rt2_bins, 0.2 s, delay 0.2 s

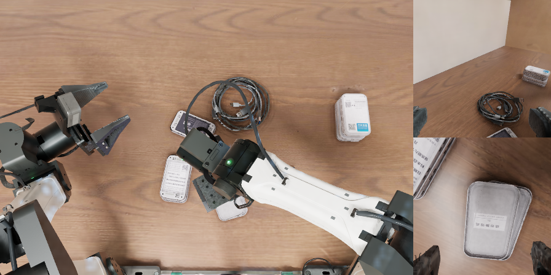R 192 19 85, 8 8 -99, 46 -89 -4, 70. L 322 227 226, 57 -82 0, -82 -57 2, 75. Camera 26 38 890, 33 2 -95, 0 -100 -2

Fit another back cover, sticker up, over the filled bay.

0 128 127 122 124 130 128 67 128 128 128 128 128 128 55
